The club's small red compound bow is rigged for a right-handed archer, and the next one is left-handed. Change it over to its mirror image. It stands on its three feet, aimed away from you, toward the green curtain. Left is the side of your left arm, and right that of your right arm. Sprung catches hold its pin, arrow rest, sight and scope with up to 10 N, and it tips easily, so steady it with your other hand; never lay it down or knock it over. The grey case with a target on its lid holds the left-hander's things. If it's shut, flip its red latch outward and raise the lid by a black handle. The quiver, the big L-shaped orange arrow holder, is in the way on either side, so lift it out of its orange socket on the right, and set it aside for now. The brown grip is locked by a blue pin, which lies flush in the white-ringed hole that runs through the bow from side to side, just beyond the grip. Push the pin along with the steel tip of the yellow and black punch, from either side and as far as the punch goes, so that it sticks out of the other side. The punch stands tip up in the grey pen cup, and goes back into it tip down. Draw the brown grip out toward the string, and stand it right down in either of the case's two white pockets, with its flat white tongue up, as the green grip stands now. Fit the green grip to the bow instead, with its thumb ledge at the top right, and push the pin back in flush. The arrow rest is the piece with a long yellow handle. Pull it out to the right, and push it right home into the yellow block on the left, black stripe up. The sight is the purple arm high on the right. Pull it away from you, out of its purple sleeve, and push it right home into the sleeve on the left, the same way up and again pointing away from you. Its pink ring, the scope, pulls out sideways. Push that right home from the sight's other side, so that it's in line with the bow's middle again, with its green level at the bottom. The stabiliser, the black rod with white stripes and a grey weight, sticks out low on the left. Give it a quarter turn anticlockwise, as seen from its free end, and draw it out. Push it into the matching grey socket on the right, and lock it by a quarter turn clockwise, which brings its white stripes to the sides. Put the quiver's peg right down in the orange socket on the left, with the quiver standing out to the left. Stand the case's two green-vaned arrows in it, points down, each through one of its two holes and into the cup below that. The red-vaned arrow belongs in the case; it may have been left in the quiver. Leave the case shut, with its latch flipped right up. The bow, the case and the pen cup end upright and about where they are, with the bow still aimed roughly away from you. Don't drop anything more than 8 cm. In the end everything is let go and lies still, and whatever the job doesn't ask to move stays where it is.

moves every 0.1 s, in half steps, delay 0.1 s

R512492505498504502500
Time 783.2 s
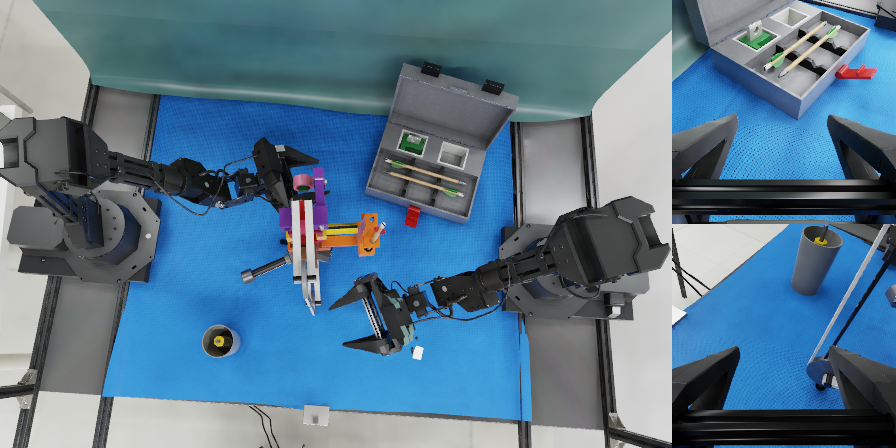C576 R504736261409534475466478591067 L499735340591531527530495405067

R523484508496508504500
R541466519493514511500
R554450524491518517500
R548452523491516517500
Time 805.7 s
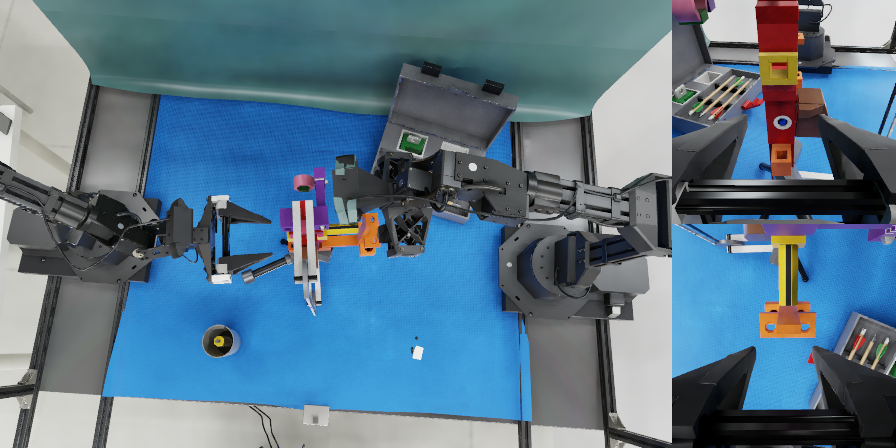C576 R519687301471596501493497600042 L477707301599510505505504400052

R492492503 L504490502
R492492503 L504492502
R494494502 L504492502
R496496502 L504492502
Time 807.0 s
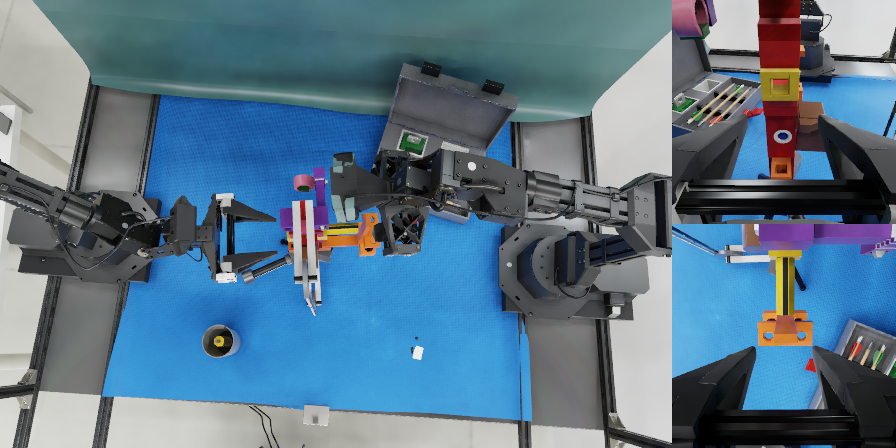C576 R517686302468595501493496600042 L480705302600507505505502400052

R496540500 L536512503
R500534498 L530512502
R502528500 L522514500
R502524500 L518512501
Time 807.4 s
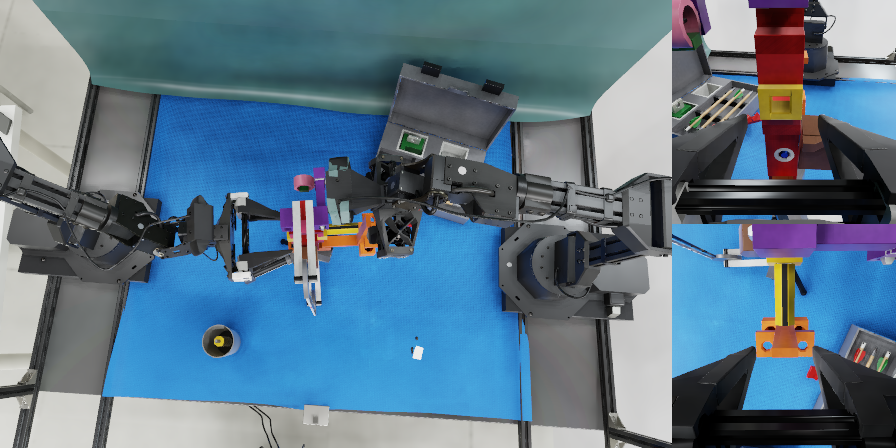C576 R515691302467595501494497600042 L486705302600508506506503400052

R502524500 L516512501
R502526500 L516510501
R502526500 L518510501
R502524500 L516512503
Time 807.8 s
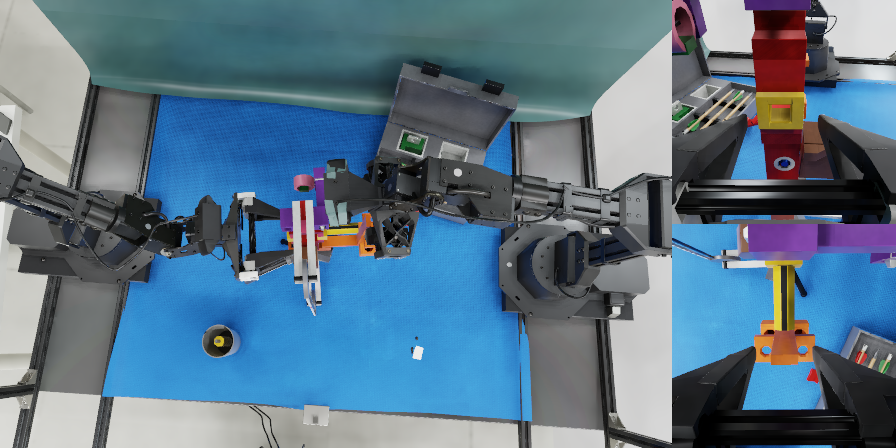C576 R514693302467595501494497600042 L489705302600508506506503400052

R504518500 L510510501
R506516500 L504510502
R506514500 L502510500
R506512500 L502510498
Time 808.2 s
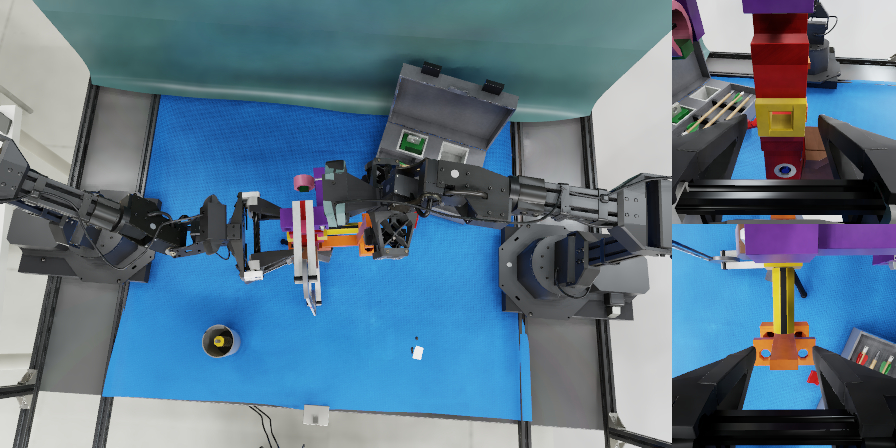C576 R514694302467595501494497600042 L490705303600508506506503400052

R506512500 L502508498
R506512500 L500510500
R506510500 L500506500
R504506498 L500506500
R502504500
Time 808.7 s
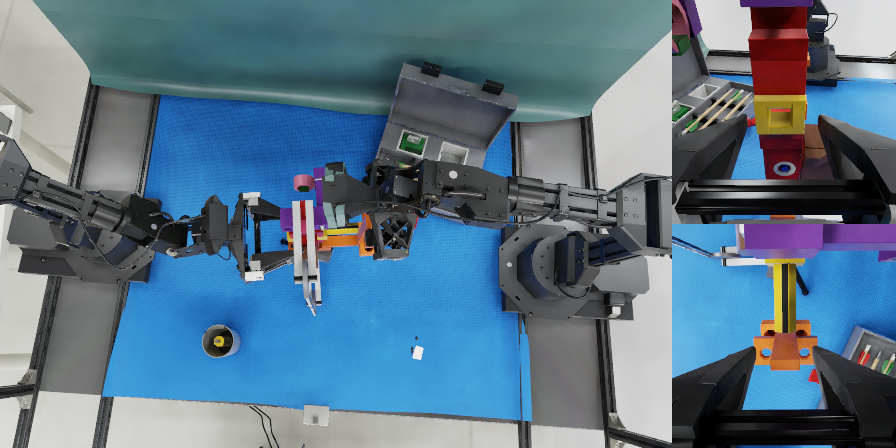C576 R515695302469595501494497600042 L491706302599509506506503400052

hold
R500500500498500500460 L500502500500500500460
R500500500498500500460 L500500500500500500460
R500500502500500500473 L500500500500500500461
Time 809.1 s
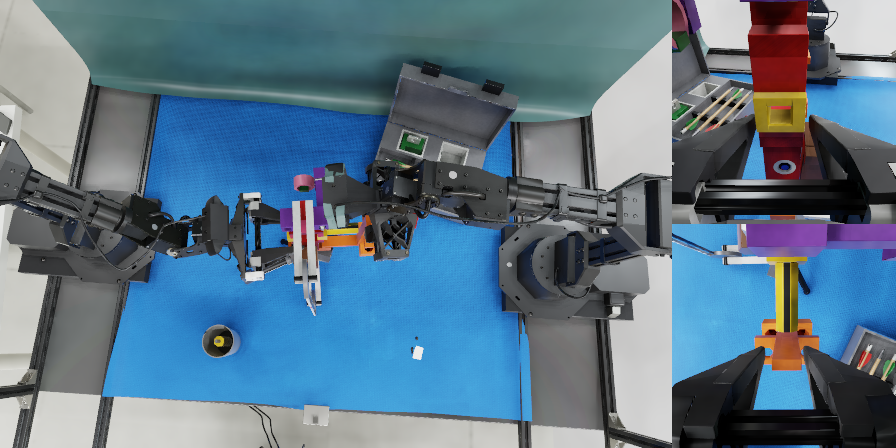C576 R515696301469595500493498600024 L491707303599509506506503400034

R500500502500500500482 L500500498500500500471
R500500502500500500482 L500500498500500500471
R500498502500500500482 L500500498500500500471
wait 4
R496496502498500496490
R490494503497500492490
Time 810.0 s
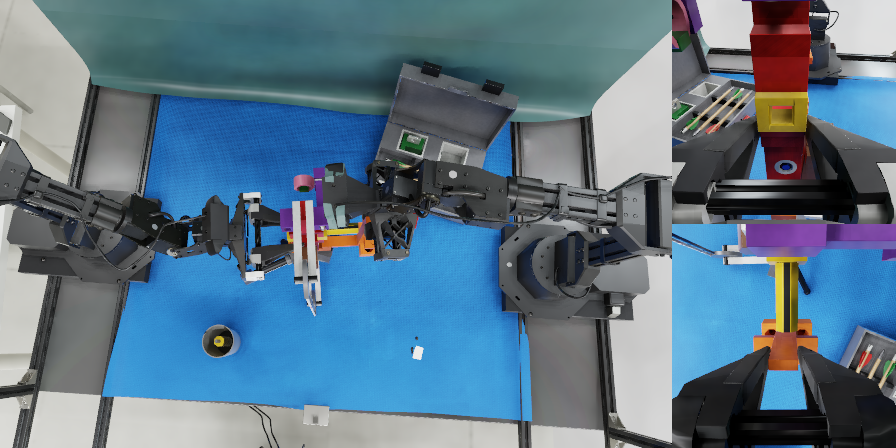C576 R515696301469595500493498600020 L491707303599509506506503400030

R490494503497498492490
R492492501
R496492500
R498488498
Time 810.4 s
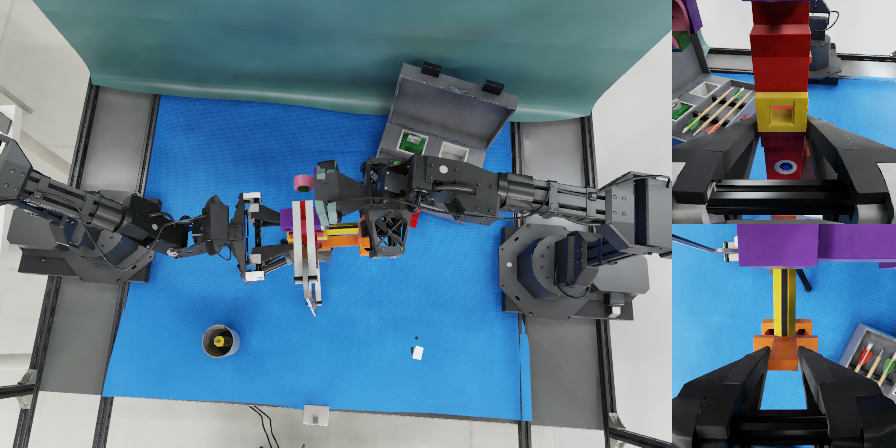C576 R514695302473596498492500600020 L491707303599509506506503400030

R498484498
R498478498
R498474500
R498474500
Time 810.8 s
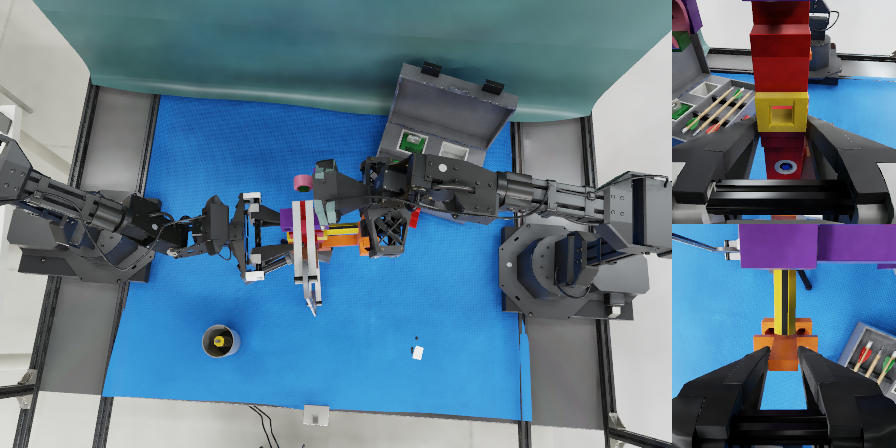C576 R514694302474596498492500600020 L491707303599509506506503400030

R498474500
R496478498
R496478498
R496476498
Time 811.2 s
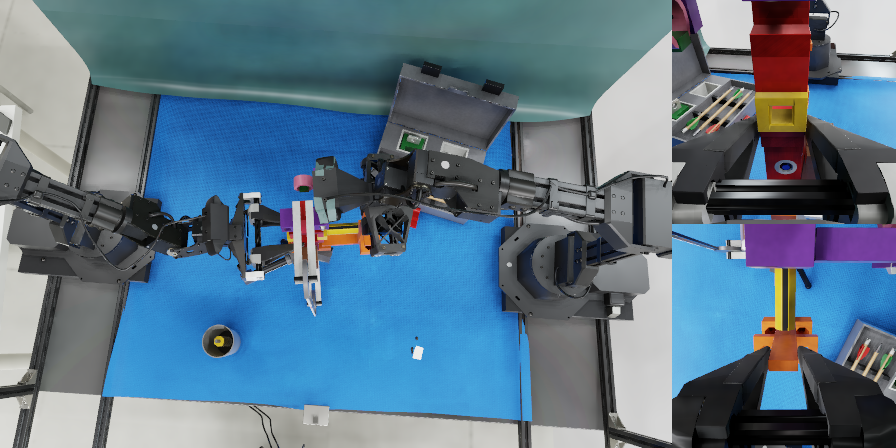C576 R514691302474597498492500600020 L491707303599509506506503400030

R496478498
R496476500
R494474500
R496476500
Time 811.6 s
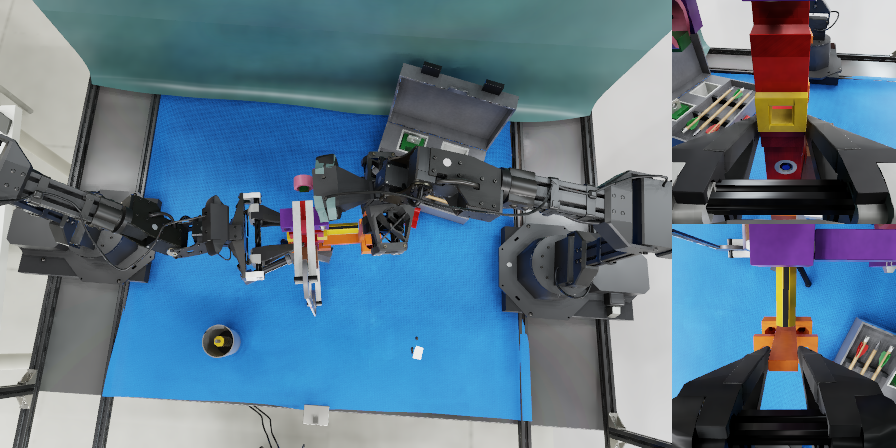C576 R514689302475597498492500600020 L491707303599509506506503400030

R494482498
R496488498
R494490498
R494490498
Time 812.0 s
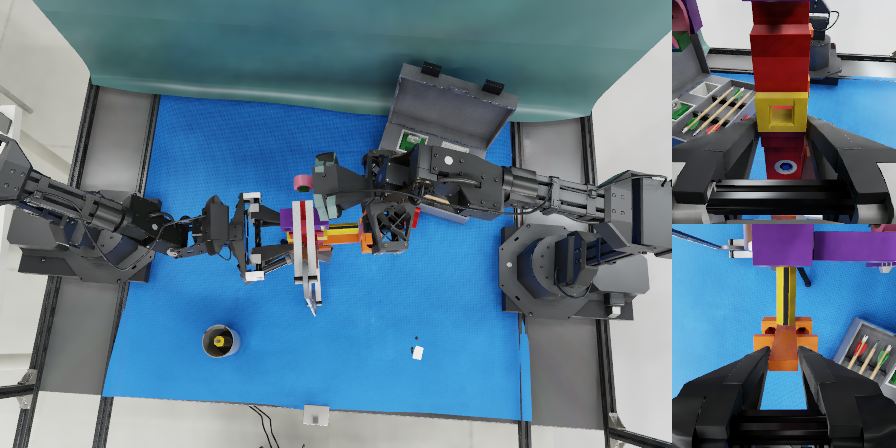C576 R514688302475597498491500600020 L491707303599509506506503400030

R494490498
R496490498
R498494500
hold
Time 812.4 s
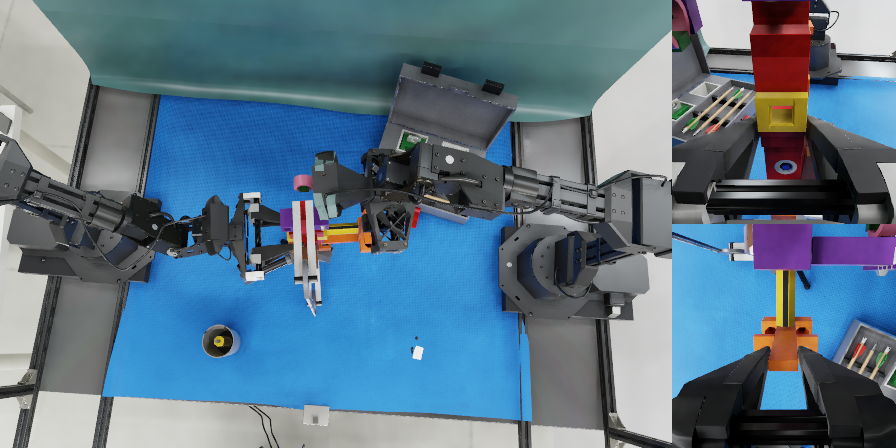C576 R514687302473596498491500600020 L491707303599509506506503400030

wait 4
R516500501
R530502500
R549496514496504500490
R558490530494506500490
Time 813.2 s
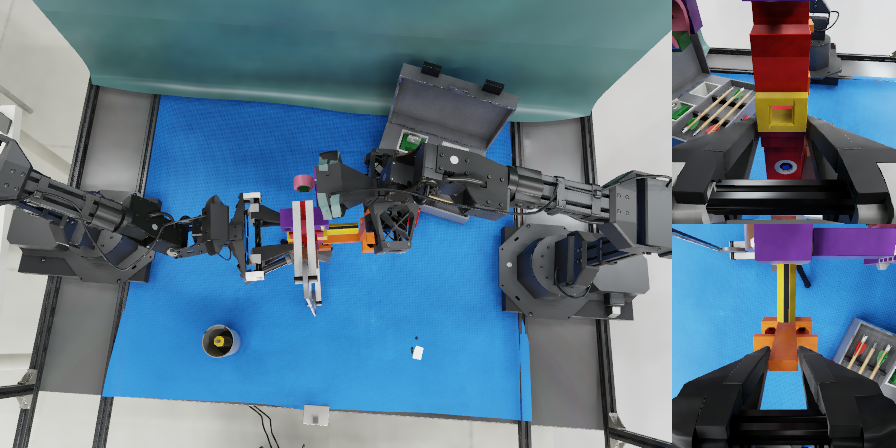C576 R516687302473596498492500600020 L491707303599509506506503400030

R540496557490512503490
R519506573488514503490
R507514568488514503490
R491528565492512503490
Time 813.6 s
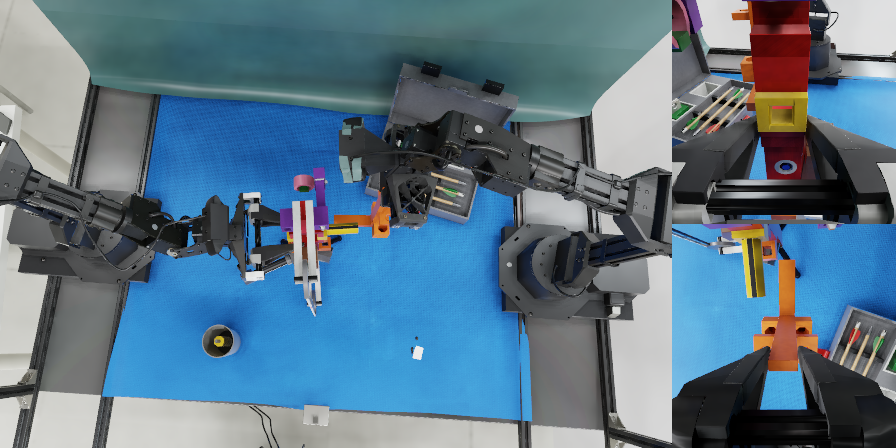C576 R521685312470595495500505600020 L491707303599509506506503400030

R476542562494510502490
R470550562494510504490
R466552563496508504490
R466556561496506504490
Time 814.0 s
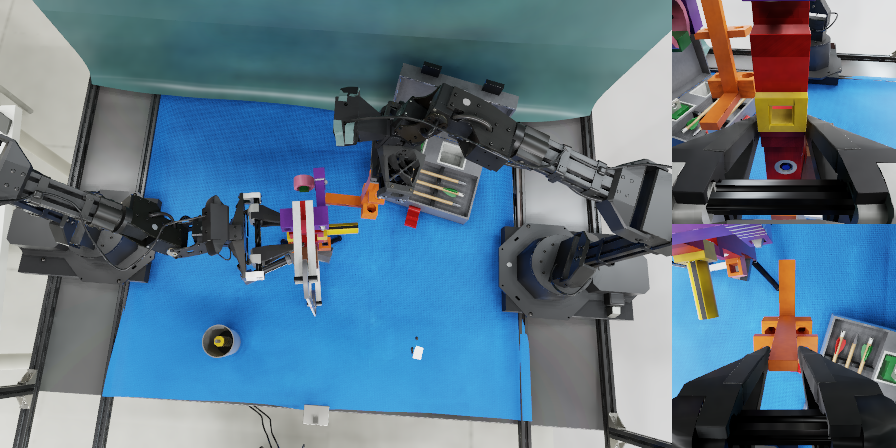C576 R517690323467594494507508599020 L491707303599509506506503400030

R464558557498506504490
R477536536
R475536536498502504490
R467542541496500506490
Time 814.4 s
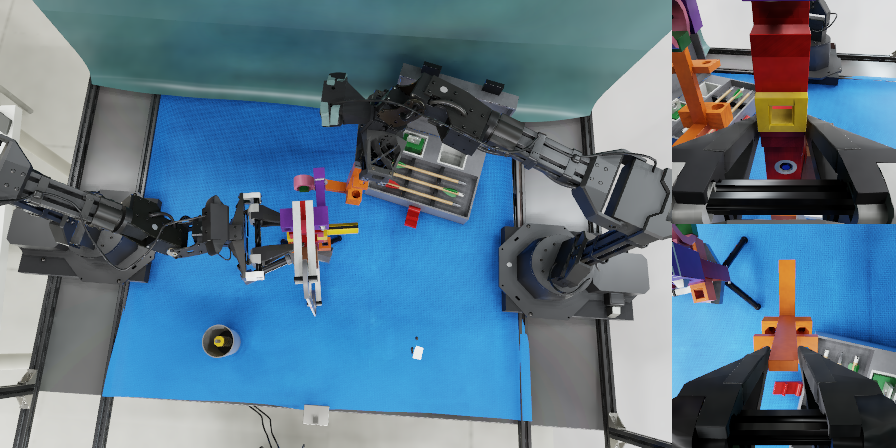C576 R511698332464593495511510599020 L491707303599509506506503400030

R460552551496502506490
R475532536498502506490
R468530530500504506490
R454534529502506506490
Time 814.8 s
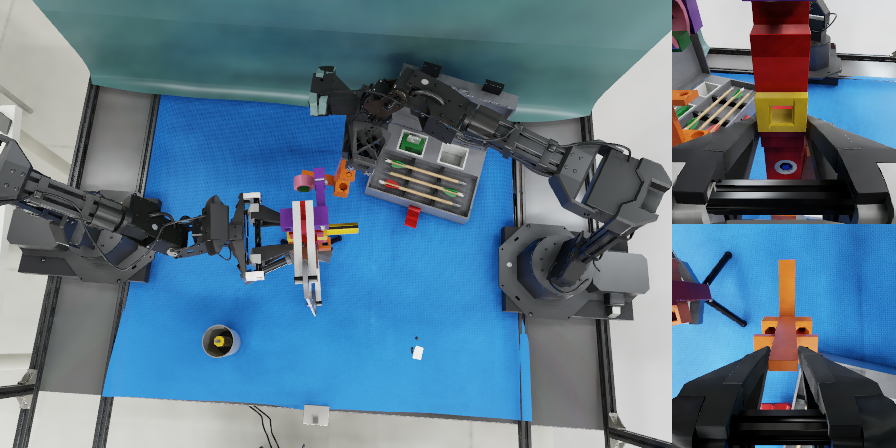C576 R506706339462592494512511599020 L491707303599509506506503400030

R445544538502508506490
R438546533507512508490
R434542527509516507490
R431540523511516507490
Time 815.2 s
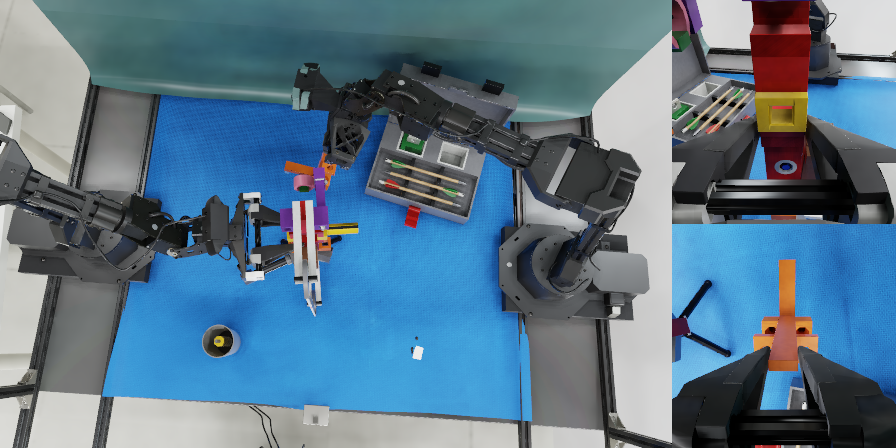C576 R497714346459591499519510598020 L491707303599509506506503400030

R450522506508506505490
R452520501510506505490
R450522504510510505490
R448524504510510505490
